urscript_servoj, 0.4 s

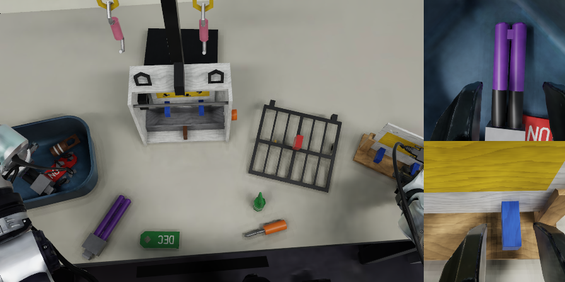R joints 0 -60 0 5 83 25 -33, 279 -388 34, 64 -40 -65, -53 -85 0, 29. L joints -53 41 18 44 -80 60 73, 334 349 56, 25 35 -91, 80 -59 -1, 37. Camera 64 3 709, 41 -2 -91, -6 -100 0
servoj([-0.0003, -1.0396, 0.0064, 0.0798, 1.4524, 0.4303, -0.5740]) # right
rq_move(163) # right
servoj([-0.9282, 0.7123, 0.3103, 0.7614, -1.3918, 1.0551, 1.2721]) # left
rq_move(137) # left

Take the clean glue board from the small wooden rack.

servoj([0.0010, -1.0384, 0.0122, 0.0863, 1.4454, 0.4241, -0.5602]) # right
rq_move(255) # right
servoj([-0.9382, 0.7250, 0.3668, 0.5792, -1.5159, 1.1942, 1.4554]) # left
rq_move(135) # left
